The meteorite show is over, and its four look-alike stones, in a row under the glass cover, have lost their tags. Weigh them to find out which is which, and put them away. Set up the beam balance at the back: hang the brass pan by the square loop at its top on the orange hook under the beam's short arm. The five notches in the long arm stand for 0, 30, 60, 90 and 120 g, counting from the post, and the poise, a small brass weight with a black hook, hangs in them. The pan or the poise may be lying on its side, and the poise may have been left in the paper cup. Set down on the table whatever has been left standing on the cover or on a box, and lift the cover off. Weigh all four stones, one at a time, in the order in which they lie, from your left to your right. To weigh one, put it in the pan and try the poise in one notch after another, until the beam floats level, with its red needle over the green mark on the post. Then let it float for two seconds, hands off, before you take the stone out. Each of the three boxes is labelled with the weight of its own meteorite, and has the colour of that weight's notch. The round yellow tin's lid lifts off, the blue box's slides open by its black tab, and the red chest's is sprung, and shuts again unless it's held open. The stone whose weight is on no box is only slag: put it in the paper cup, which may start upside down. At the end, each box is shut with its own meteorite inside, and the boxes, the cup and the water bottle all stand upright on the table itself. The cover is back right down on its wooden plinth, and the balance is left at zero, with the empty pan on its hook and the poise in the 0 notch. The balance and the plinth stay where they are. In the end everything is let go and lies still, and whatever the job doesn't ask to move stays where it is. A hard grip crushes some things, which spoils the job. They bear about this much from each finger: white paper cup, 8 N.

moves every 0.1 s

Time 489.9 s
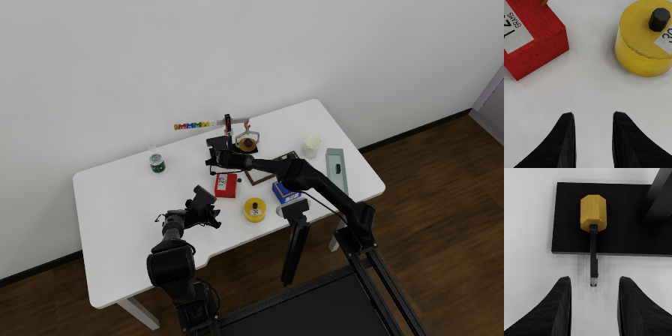C554 R465778464491577563597494522025 L465763389545571554577499436021

hold
hold
hold
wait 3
R499508504
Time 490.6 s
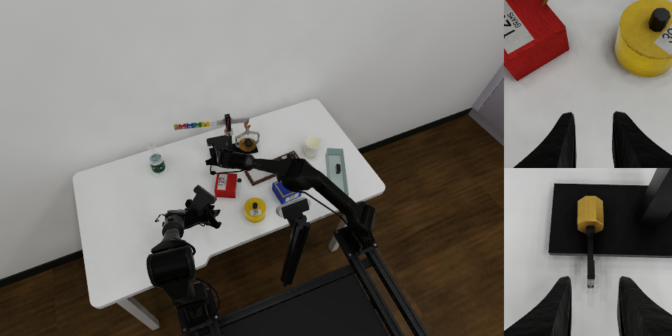C554 R466778465491577563597493522025 L465763389545571554577499436021

R497513507499499500500
R497516509
R497514508
R496511507
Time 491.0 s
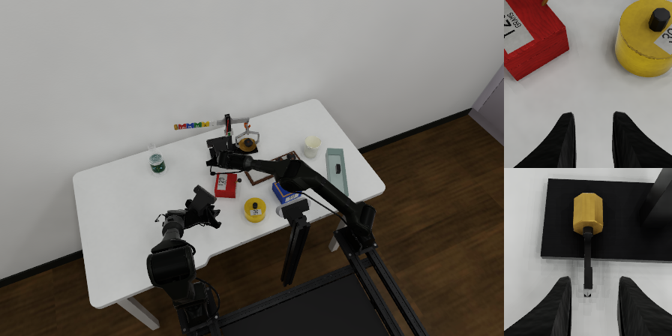C554 R466782467492577563597491522025 L465763389545571554577499436021

R495509505
R495506503499499503500
R494506502499499502500
R494507503
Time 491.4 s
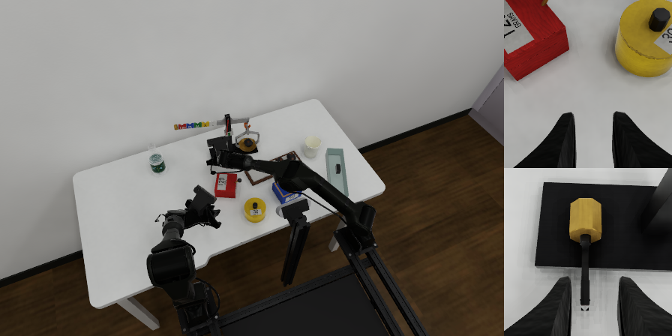C554 R465784469492577563597492523025 L465763389545571554577499436021

R495508503
R497507502
R498504501
R498502500
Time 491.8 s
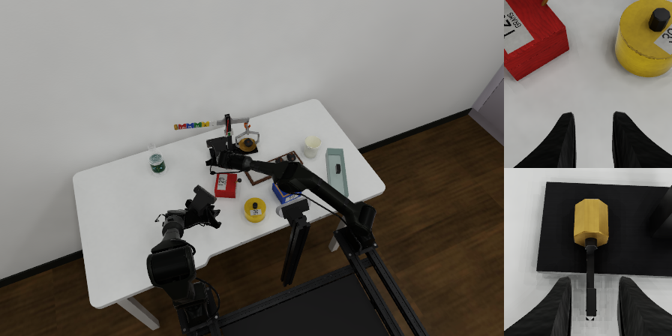C554 R464786470491577563597492523025 L465763389545571554577499436021

hold
R499501498
R500501498
R500501498
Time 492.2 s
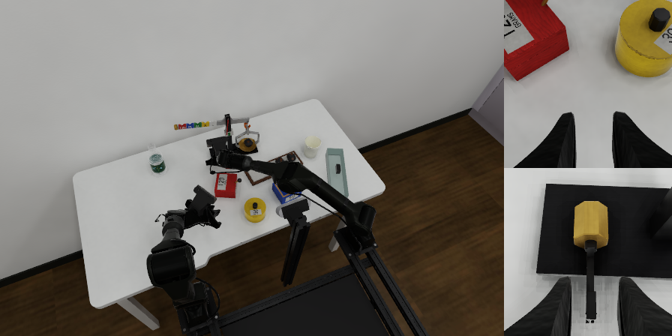C554 R464786471491577563597493523025 L465763389545571554577499436021

R500501498
hold
R500501499499500501476
R500499499499500501476
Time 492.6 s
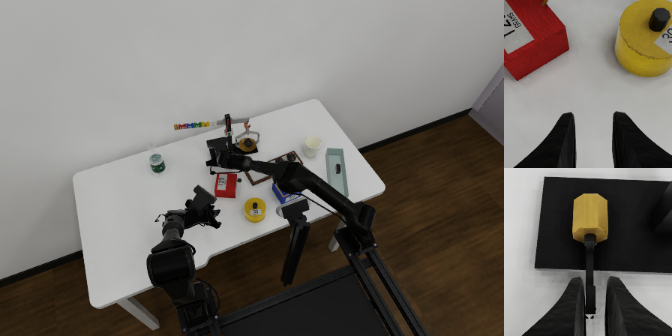C554 R465787470491578562597492523009 L465763389545571554577499436021

R499498500500500501489
R498497500
R499497500
R499497500
R499497501
